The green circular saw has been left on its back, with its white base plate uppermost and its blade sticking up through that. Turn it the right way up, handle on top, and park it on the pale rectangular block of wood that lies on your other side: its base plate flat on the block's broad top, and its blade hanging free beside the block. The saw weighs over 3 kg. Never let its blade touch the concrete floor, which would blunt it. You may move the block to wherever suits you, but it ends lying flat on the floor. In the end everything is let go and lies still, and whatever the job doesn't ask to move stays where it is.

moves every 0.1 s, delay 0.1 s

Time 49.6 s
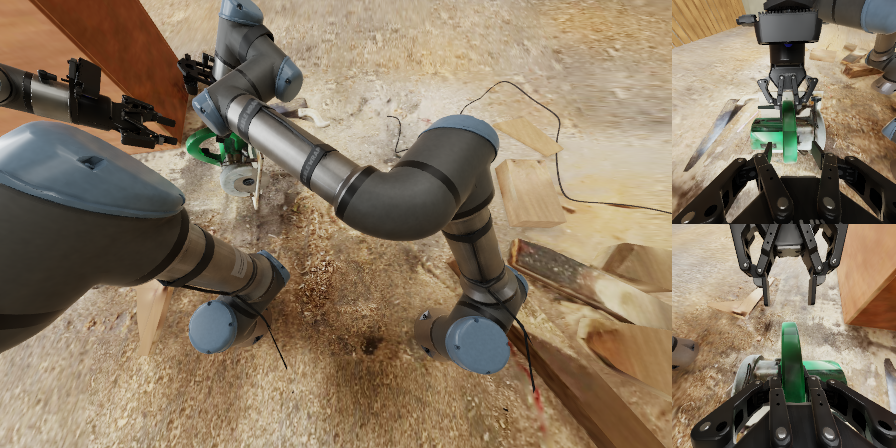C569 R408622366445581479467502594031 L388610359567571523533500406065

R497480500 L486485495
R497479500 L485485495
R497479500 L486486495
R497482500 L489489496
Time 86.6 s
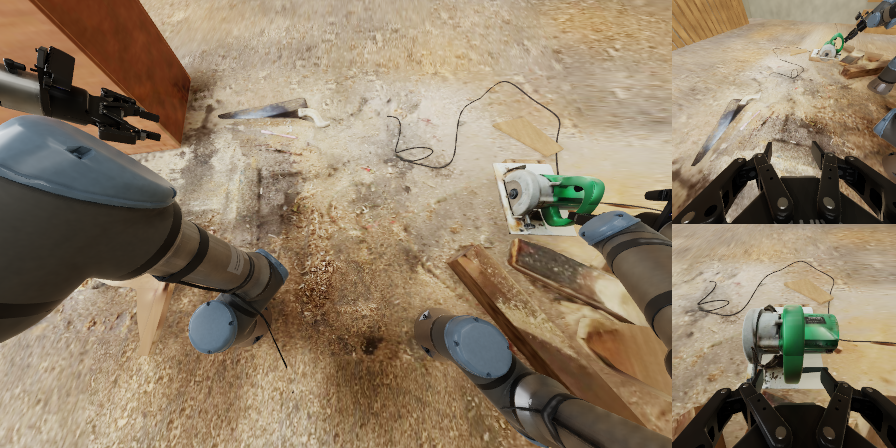C569 R672643310502580560600501496087 L383605358567571523533500406065

R501480491
R500478490
R500477490
R500476489
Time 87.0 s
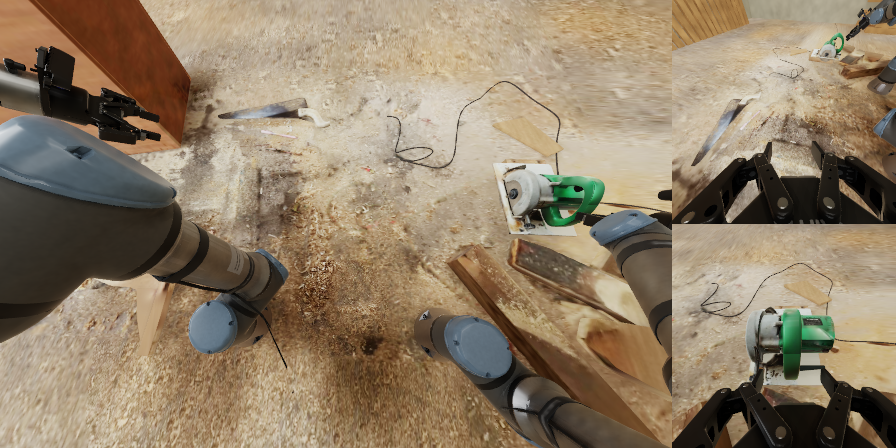C569 R672638308502580560600501496087 L383605358567571523533500406065

R500476489
R500476489
R500475489
R500480491
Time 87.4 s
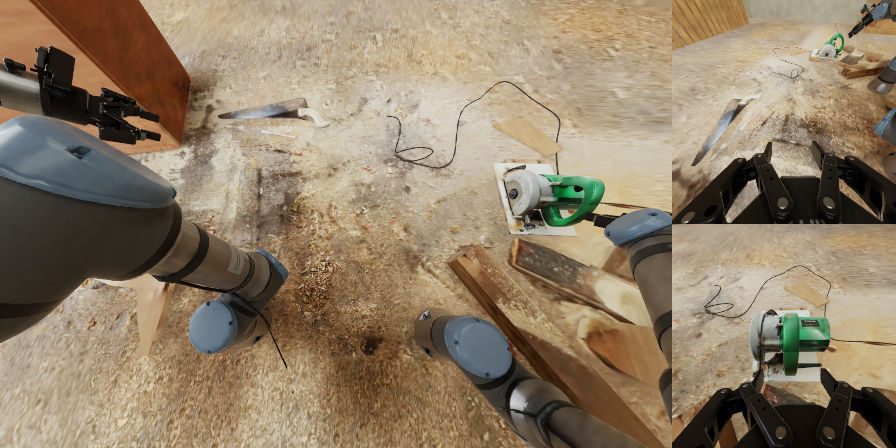C569 R672634306502580560600501496087 L383605358567571523533500406065

R500486494
R500491497
R500495498
R501496499
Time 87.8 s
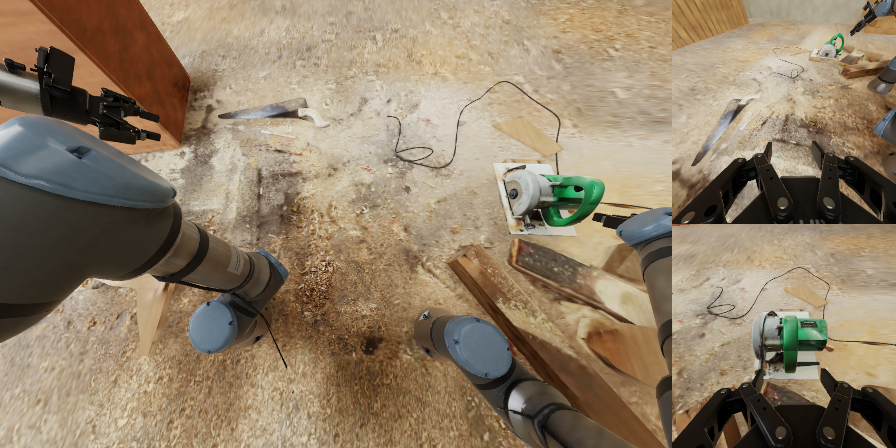C569 R672630304502580560600501496087 L383605358567571523533500406065

R501497500
R501497500
hold
hold
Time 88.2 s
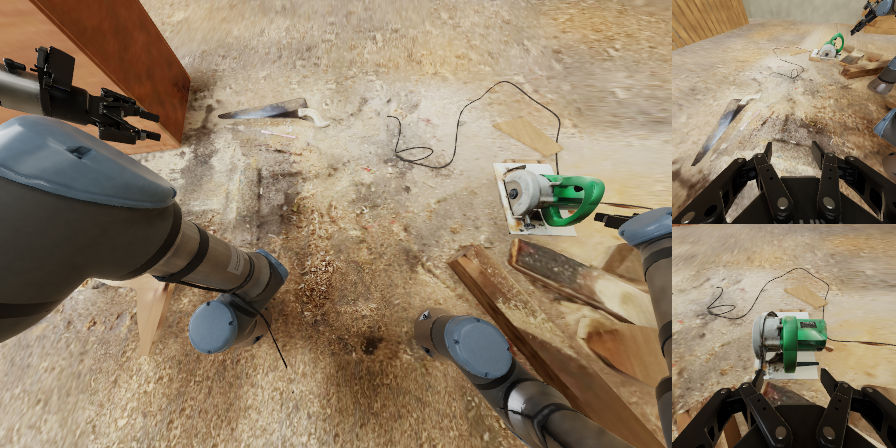C569 R672630304502580560600501496087 L383605358567571523533500406065

hold
hold
hold
hold
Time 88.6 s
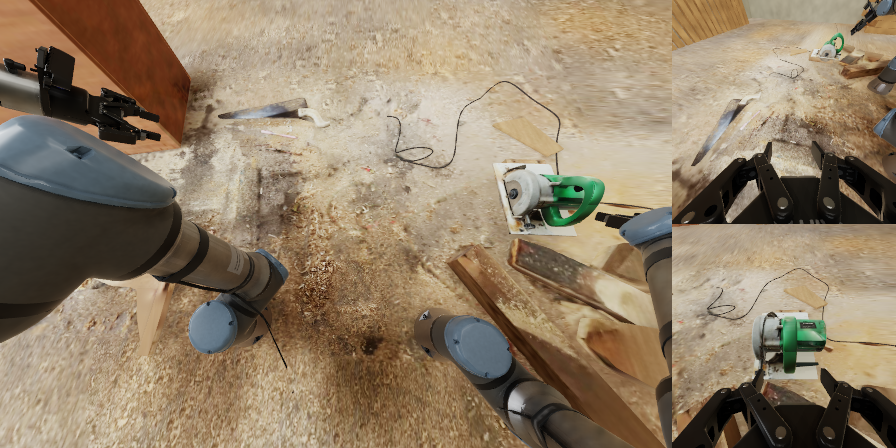C569 R672629304502580560600500496087 L383605358567571523533500406065

hold
hold
hold
hold
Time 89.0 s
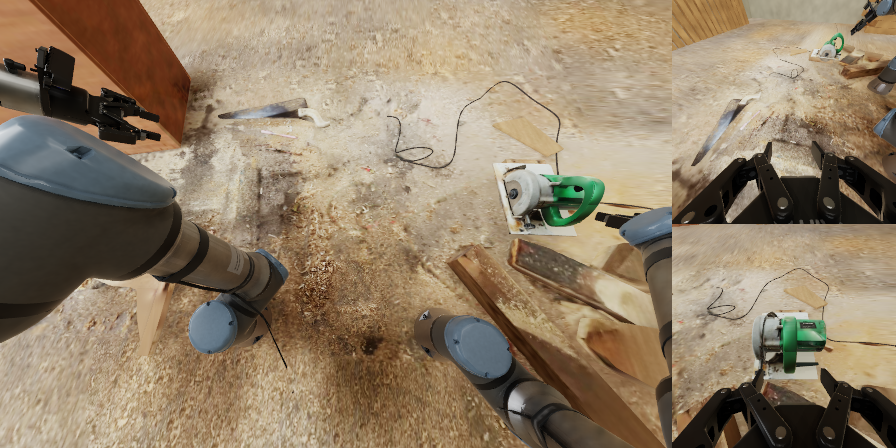C569 R672629304502580560600500496087 L383605358567571523533500406065

hold
hold
hold
hold
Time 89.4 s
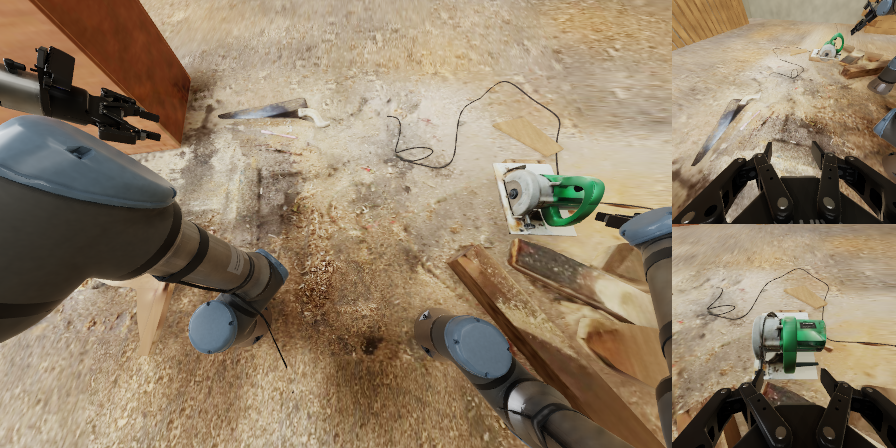C569 R672629304502580561600500496087 L383605358567571523533500406065

done
